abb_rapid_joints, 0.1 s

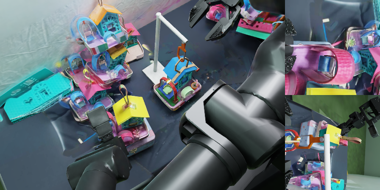R joints 47 -115 -8 -126 -61 -18 21, 304 -98 305, 6 86 -50, 99 -9 -4, 58. L joints -2 93 -49 -128 85 16 25, 286 322 120, 42 -15 -90, -30 -95 1, 3. Camera -22 469 1084, 33 -33 -89, -70 -71 0
T_ROB_R: MoveAbsJ [46.5,-115.4,-7.5,-126.0,-61.1,-18.5,21.3], vmax, fine, tool0;
T_ROB_R: g_MoveTo 58.0;
T_ROB_L: MoveAbsJ [-2.1,92.6,-48.8,-128.4,84.6,16.1,25.1], vmax, fine, tool0;
T_ROB_L: g_MoveTo 2.6;

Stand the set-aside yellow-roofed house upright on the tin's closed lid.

T_ROB_R: g_MoveTo 58.4;
T_ROB_L: MoveAbsJ [-2.4,91.6,-48.5,-128.6,84.1,16.8,26.3], vmax, fine, tool0;
T_ROB_L: g_MoveTo 0.0;
